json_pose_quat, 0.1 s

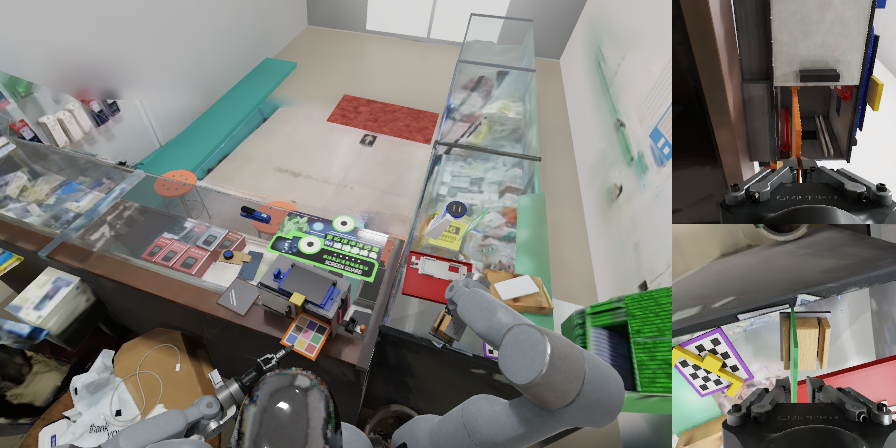R 385 -459 162, 31 -24 -92, 62 78 0, 18. L 365 54 72, 61 -79 1, -1 0 100, 5. Camera -105 -49 1154, 67 -5 -74, -6 -100 1
{"right": {"position": [0.385, -0.459, 0.162], "rotation": [0.189, 0.323, 0.925, -0.065], "gripper": 0.018}, "left": {"position": [0.365, 0.054, 0.072], "rotation": [0.670, 0.668, 0.226, 0.232], "gripper": 0.005}}

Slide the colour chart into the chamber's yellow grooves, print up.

{"left": {"position": [0.372, 0.049, 0.072], "rotation": [0.671, 0.668, 0.225, 0.230], "gripper": 0.000}}
